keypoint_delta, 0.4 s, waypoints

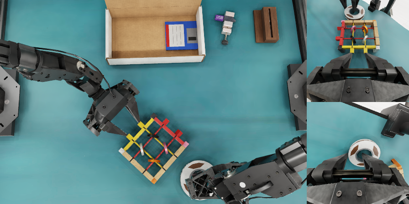R 148 744 -42, -2 100 0, -96 -2 -27, 44. L -63 728 92, 56 65 -52, -67 0 -74, 41. Camera 766, 0 98 21, 100 0 0

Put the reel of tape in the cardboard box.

R504505503508498503499500501 L500500500497500497503500503
